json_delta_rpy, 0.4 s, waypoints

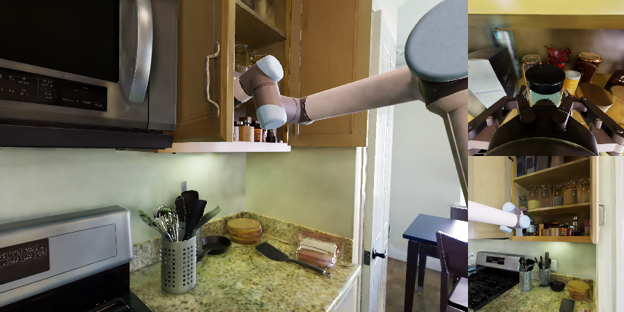R 773 35 615, 94 0 -35, 0 -100 -1, 65. Camera 135 583 494, 68 -73 -4, -73 -68 2

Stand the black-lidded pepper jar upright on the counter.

{"arm": {"position": {"x": -173.2, "y": -1.6, "z": 4.6}, "rotation": {"roll": -0.2, "pitch": -0.3, "yaw": -0.1}, "grip": 0.30}}
